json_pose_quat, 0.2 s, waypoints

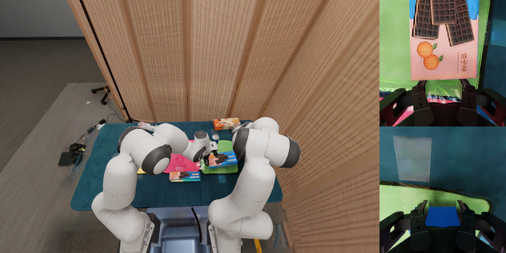R 447 -391 38, -6 29 -96, -99 -16 1, 44. L 408 -159 49, 0 -18 -98, -98 -18 3, 45. Camera -116 -47 1087, 63 1 -78, 3 -100 0
{"right": {"position": [0.447, -0.391, 0.038], "rotation": [0.093, -0.754, 0.640, 0.116], "gripper": 0.044}, "left": {"position": [0.408, -0.159, 0.049], "rotation": [0.070, 0.766, -0.637, 0.058], "gripper": 0.045}}

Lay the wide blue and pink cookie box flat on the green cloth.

{"right": {"position": [0.453, -0.363, 0.028], "rotation": [0.111, -0.756, 0.630, 0.136], "gripper": 0.045}, "left": {"position": [0.419, -0.187, 0.035], "rotation": [0.067, 0.766, -0.634, 0.081]}}
